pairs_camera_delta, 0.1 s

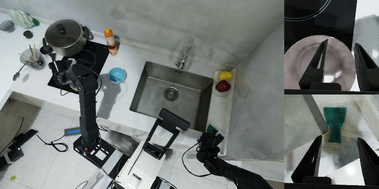R 365 236 873, 51 -20 84, 69 68 -25, 49. L -381 -126 1025, 28 -26 93, 96 13 -25, 35. Camera 1006, 0 -37 -93

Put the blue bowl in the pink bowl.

R: position x=+0 y=+0 z=+0 rotation rx=+0.0 ry=+0.1 rz=-0.1 grip=+1 | L: position x=+38 y=-9 z=+0 rotation rx=+1.1 ry=-0.8 rz=+2.4 grip=-1
